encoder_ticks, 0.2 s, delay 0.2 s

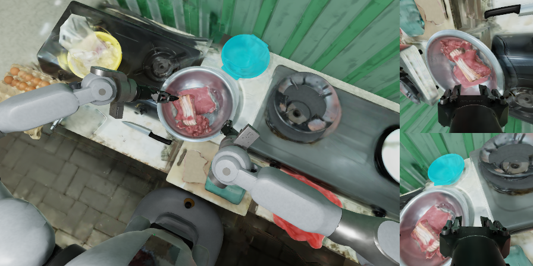R joints 11 57 -70 116 132 17 74, 486 -42 160, 57 6 -82, -21 -95 -22, 46. L joints 25 -15 37 -106 66 -29 14, 498 220 128, 45 -49 -75, 15 87 -47, 45. Camera 237 -18 988, 20 10 -97, 42 -91 0
2170,2695,1248,3367,3549,2245,2888,46,2334,1881,2465,840,2801,1714,2204,45

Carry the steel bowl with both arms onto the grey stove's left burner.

2155,2769,1205,3316,3529,2310,2872,46,2328,1864,2464,915,2863,1708,2157,46
